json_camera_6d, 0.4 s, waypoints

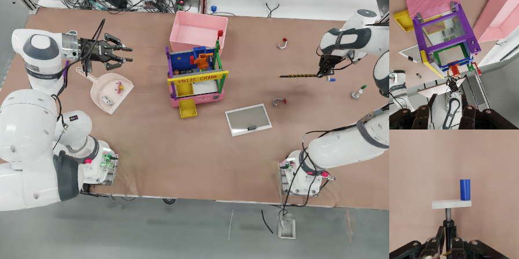R 666 -292 1105, 2 43 90, 2 90 -43, 11. L -261 -301 829, 88 -5 48, -7 -100 3, 33. Camera 1090, 1 -32 -95
{"right": {"position": [0.666, -0.292, 1.105], "rotation": [1.000, -0.024, -0.014, 0.015, 0.901, -0.433], "gripper": 0.011}, "left": {"position": [-0.261, -0.301, 0.829], "rotation": [-0.477, 0.059, 0.877, -0.075, -0.997, 0.027], "gripper": 0.033}}

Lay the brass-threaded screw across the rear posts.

{"right": {"position": [0.531, -0.348, 1.013], "rotation": [0.998, -0.065, -0.001, 0.062, 0.955, -0.291], "gripper": 0.000}, "left": {"position": [-0.261, -0.301, 0.829], "rotation": [-0.478, 0.059, 0.876, -0.075, -0.997, 0.027], "gripper": 0.035}}
